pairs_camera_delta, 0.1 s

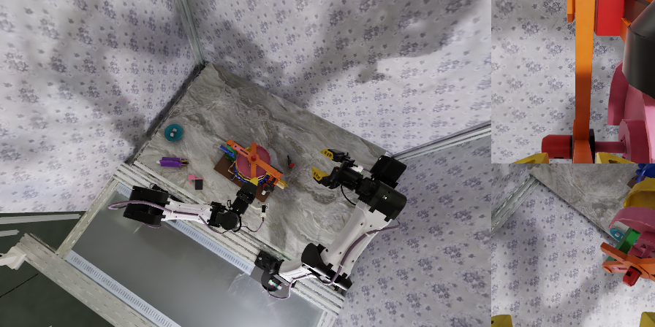R 249 -7 632, -59 -49 65, -28 87 41, 58. L 37 67 725, 52 -83 18, 2 22 97, 20. Camera 942, 0 -23 -97

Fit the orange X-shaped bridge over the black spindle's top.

R: position x=+0 y=+0 z=+0 grip=-1 | L: position x=-3 y=+0 z=+6 rotation rx=+0.2 ry=-0.9 rz=-0.2 grip=+5
